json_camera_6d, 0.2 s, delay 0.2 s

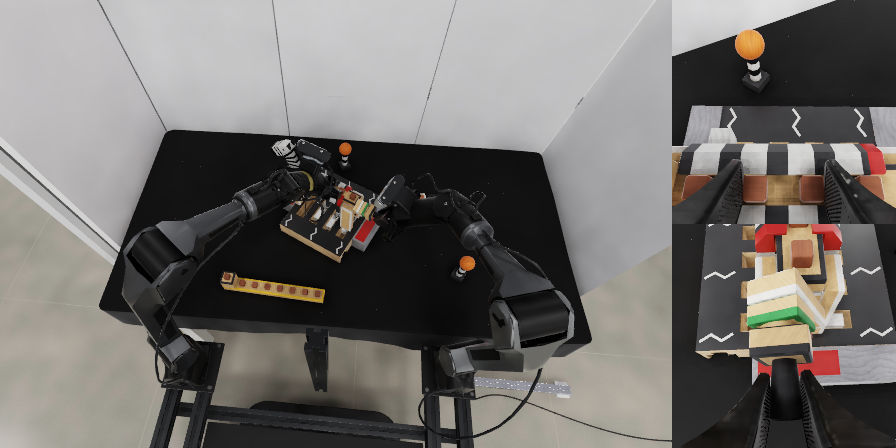R 108 -15 902, -55 7 83, 54 -73 42, 17. L -27 -109 932, 36 -17 92, 86 45 -25, 45. Camera 922, 2 -50 -87
{"right": {"position": [0.108, -0.015, 0.902], "rotation": [-0.642, -0.676, -0.363, 0.536, -0.733, 0.418], "gripper": 0.017}, "left": {"position": [-0.027, -0.109, 0.932], "rotation": [0.366, -0.877, -0.310, 0.858, 0.447, -0.252], "gripper": 0.045}}

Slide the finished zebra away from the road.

{"right": {"position": [0.117, -0.024, 0.905], "rotation": [-0.633, -0.688, -0.355, 0.549, -0.722, 0.421], "gripper": 0.000}, "left": {"position": [-0.026, -0.108, 0.932], "rotation": [0.368, -0.880, -0.301, 0.859, 0.446, -0.251], "gripper": 0.000}}
